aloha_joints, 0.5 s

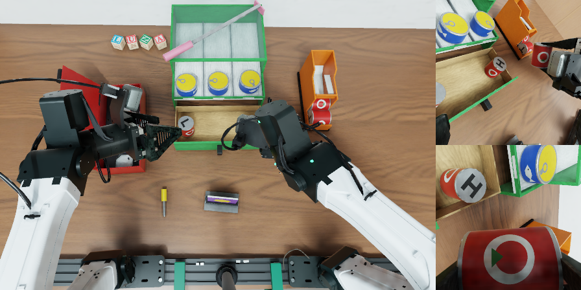R joints 34 79 53 -25 22 -60, 336 -105 172, 69 -1 -73, 72 -6 69, 54. L joints 3 68 50 -31 56 3, 294 136 243, 43 -80 -42, -52 -60 61, 94. Camera 72 39 785, 32 -2 -95, 0 -100 3
[0.059, 1.181, 0.865, -0.543, 0.983, 0.044, 1.00, 0.595, 1.375, 0.920, -0.437, 0.386, -1.055, 0.57]

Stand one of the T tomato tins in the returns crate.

[-0.158, 1.523, 1.319, -1.054, 0.964, -0.444, 1.00, 1.012, 1.238, 0.899, -0.495, 0.761, -1.714, 0.13]
